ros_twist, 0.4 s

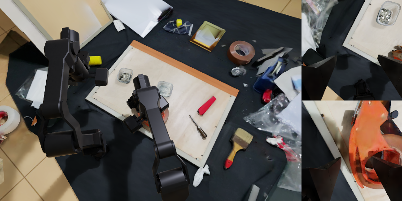R 228 181 49, 1 6 -100, 99 -11 0, 61. L 134 416 166, 8 10 -99, 70 -71 -2, 86. Camera 50 -28 822, 29 30 -91, 72 -70 0

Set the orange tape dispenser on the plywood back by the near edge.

right_twist: {linear: {x: 0.000, y: -0.001, z: 0.018}, angular: {x: 0.01, y: 0.00, z: 0.00}}
right_gripper: {position: 0.061}
left_twist: {linear: {x: 0.000, y: 0.000, z: 0.000}, angular: {x: 0.00, y: 0.00, z: 0.00}}
left_gripper: {position: 0.086}
